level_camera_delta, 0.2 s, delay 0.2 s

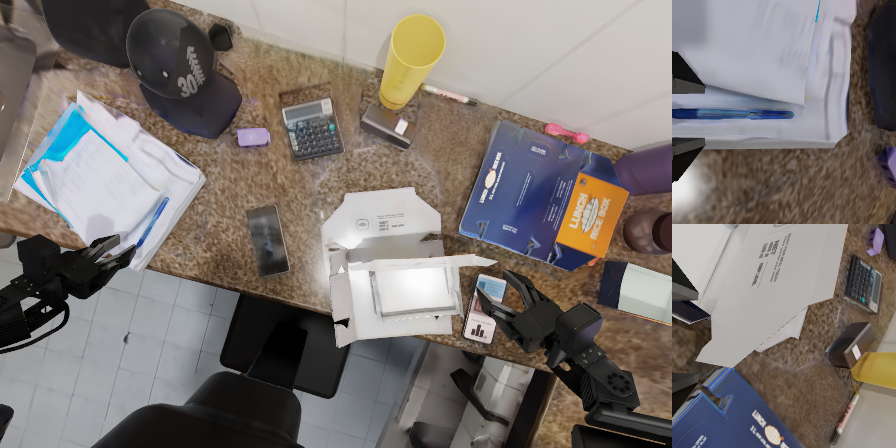R 314 571 -112, -35 73 59, 87 2 50, 56. L -467 645 -42, 29 81 50, 86 0 -51, 35. Camera 724, 0 100 1, 100 0 0

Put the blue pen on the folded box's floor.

R500500500500500500499 L515537530501503500488
